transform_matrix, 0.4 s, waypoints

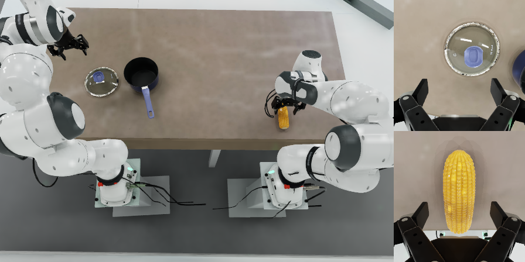R 271 -398 42, -28 1 -96, -2 -100 -1, 87. L 445 556 222, 0 1 -100, 30 -95 0, 87. Camera -227 22 1171, 33 0 -94, 2 -100 1
right matrix: 0.959 -0.017 -0.281 0.271 -0.015 -1.000 0.010 -0.398 -0.282 -0.006 -0.960 0.042; gripper: 0.087
left matrix: 0.954 0.301 0.000 0.445 0.301 -0.954 0.005 0.556 0.001 -0.005 -1.000 0.222; gripper: 0.087

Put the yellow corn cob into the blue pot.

right matrix: 0.953 -0.015 -0.303 0.268 -0.013 -1.000 0.010 -0.397 -0.304 -0.006 -0.953 0.021
left matrix: 0.956 0.292 -0.001 0.445 0.292 -0.956 0.000 0.556 -0.001 0.000 -1.000 0.222
